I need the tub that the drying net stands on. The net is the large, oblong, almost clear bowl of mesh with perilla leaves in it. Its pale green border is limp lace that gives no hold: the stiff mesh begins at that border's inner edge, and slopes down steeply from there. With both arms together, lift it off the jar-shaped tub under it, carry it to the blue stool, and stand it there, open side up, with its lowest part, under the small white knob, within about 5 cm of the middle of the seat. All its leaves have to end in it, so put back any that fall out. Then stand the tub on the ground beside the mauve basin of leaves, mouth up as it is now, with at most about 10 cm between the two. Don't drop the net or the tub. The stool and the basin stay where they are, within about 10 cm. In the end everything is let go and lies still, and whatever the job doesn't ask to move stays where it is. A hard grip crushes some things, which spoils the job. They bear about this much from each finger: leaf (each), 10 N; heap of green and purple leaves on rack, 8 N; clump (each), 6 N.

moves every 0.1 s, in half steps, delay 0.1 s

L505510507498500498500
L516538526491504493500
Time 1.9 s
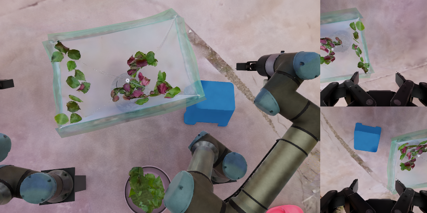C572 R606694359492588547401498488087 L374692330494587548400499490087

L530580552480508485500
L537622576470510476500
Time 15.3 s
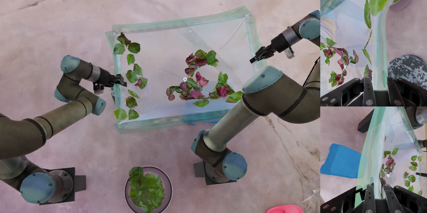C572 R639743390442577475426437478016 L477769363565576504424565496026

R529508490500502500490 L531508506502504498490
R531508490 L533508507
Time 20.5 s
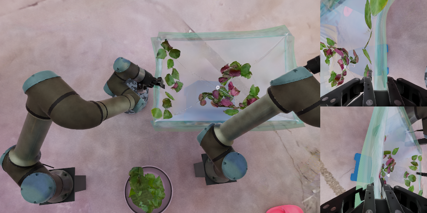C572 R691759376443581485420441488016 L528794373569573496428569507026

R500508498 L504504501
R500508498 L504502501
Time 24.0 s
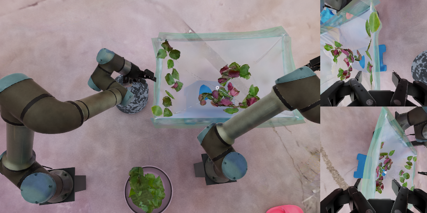C572 R706742380443581485420441488074 L512778374569572495428569508074

hold
hold
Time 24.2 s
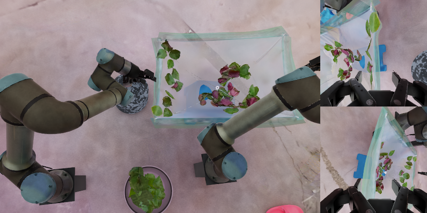C572 R706742380443580484420441488074 L512778374569572495428569508074

hold
hold
hold
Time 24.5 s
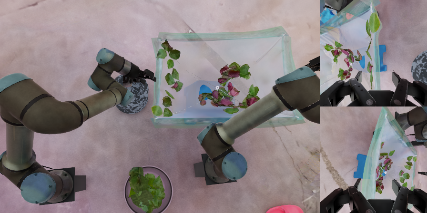C572 R706742380443581484420441488074 L512778374569572495428569508074

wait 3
L491514507501498506500
L467550525501494518500
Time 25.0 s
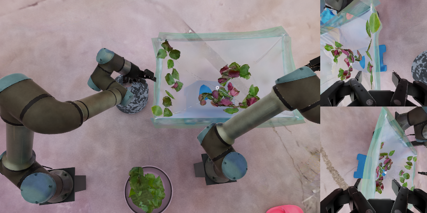C572 R706742379443581484420441488074 L512778374569572495428569508074

L430600546501488536500
L389640560501484550500
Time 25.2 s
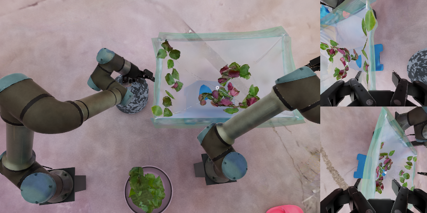C572 R706742379443581484420441488074 L508783377564577497423564506074

L355660561501484563500
L330658554500488569500
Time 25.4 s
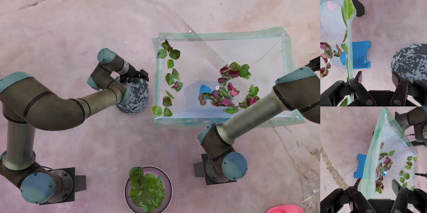C572 R706742379443581484420441488074 L497796382550587500413550502074

L322644541498492569500
L330616528497496563500
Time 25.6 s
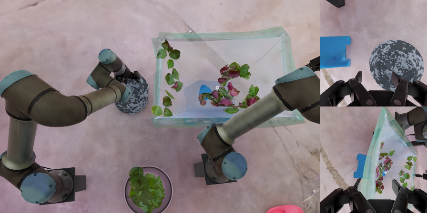C572 R706742379443581484420441488074 L481811387529596502404529499074

L361586516497500551500
L410550509497500533500
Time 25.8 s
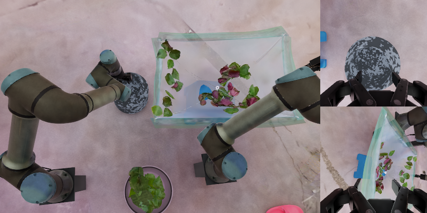C572 R706742379443581484420441488074 L466821389510599501401510497074

L460524504498500514500
L490508501
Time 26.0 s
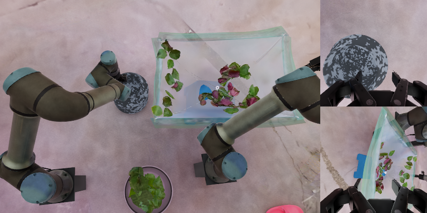C572 R706742379443581484420441488074 L458825390501600500400501498074

L500504500
hold
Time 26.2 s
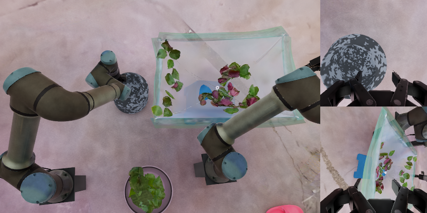C572 R706742379443581484420441488074 L458825390500600500400500497074

hold
hold
hold
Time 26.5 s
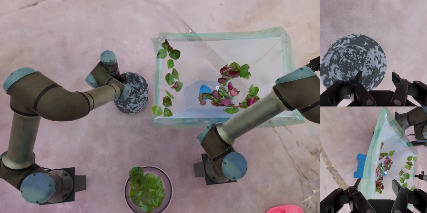C572 R706742379443581484420441488074 L458825390500600500400500497074

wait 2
L500512502500500500491
L500524502500500500491
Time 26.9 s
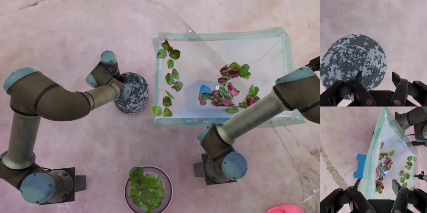C572 R706742379443581484420441488074 L458825390500600500400500497074

L500532502500500500492
L498530502
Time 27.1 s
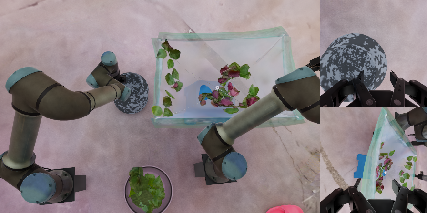C572 R706742379443581484420441488074 L458828390500600500400500497065

L498530502500500500491
L498532502500500500491
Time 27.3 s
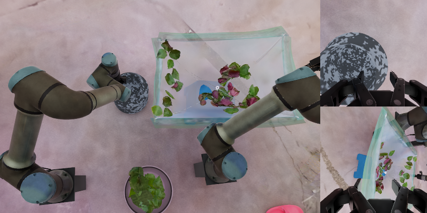C572 R706742379443581484420441488074 L458831390500600500400500497065

L498530502500500500483
L498526502500500500491
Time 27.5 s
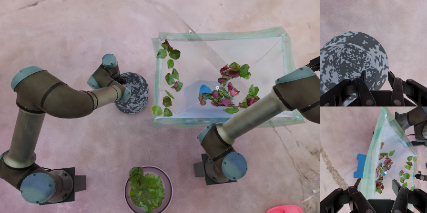C572 R706742379443581484420441488074 L458833390500600500400500497056

L498518500500500500479
L498514500500500500487
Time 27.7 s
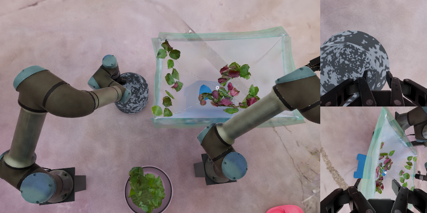C572 R706742379443581484420441488074 L458836390500600500400500497048

L498510500500500500460
L498508500500500500464
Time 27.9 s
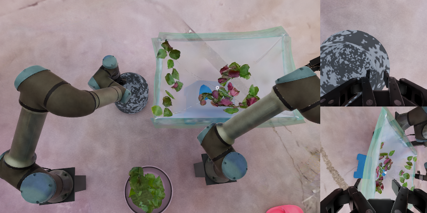C572 R706742379443581484420441488074 L458837390500600500400500497034

L500502502500500500466
L500500500500500500482
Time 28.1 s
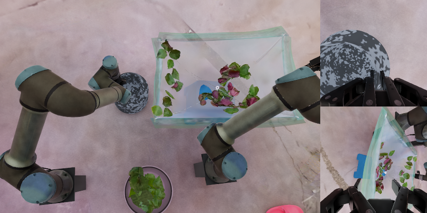C572 R706742379443581484420441488074 L458838390500600500400500497017

L498500500500500500495
L498500500500500500495
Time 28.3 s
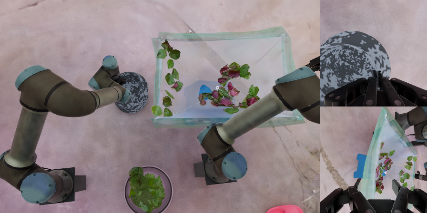C572 R706742379443581484420441488074 L458838390500600500400500498005

L498500500500500500495
hold
